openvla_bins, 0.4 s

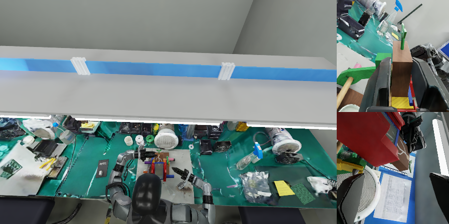R 36 365 873, -88 -37 30, -13 -42 -90, 71. L -87 283 900, 100 0 3, 3 21 -98, 21. Camera 1090, 2 -64 -76

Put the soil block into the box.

128 128 128 128 128 128 224 128 136 130 128 128 128 0
